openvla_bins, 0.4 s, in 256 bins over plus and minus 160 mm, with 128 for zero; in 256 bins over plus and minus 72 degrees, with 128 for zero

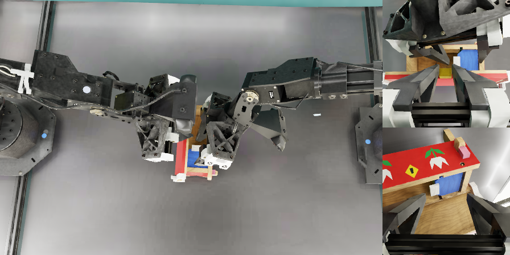R 23 46 710, -38 53 76, -3 81 -59, 55. L -6 2 660, 62 23 75, -7 97 -25, 16. Camera 812, -1 -25 -97

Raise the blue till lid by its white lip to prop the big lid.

124 133 135 128 128 128 236 128 128 128 128 128 128 56
